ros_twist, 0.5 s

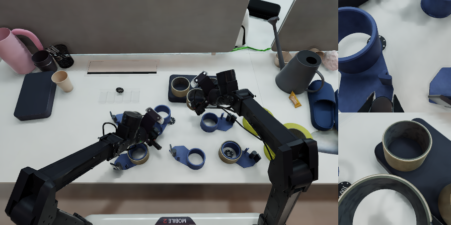R 486 -105 140, 49 52 -70, 71 -70 -2, 84. L 361 68 92, 50 -51 -71, -71 -70 0, 19. Camera -8 -1 849, 51 2 -86, 0 -100 -2

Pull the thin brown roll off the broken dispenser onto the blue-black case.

right_twist: {linear: {x: 0.043, y: -0.143, z: 0.032}, angular: {x: -0.02, y: 0.00, z: -0.92}}
right_gripper: {position: 0.071}
left_twist: {linear: {x: -0.064, y: 0.270, z: 0.001}, angular: {x: 0.00, y: -0.01, z: 0.41}}
left_gripper: {position: 0.007}
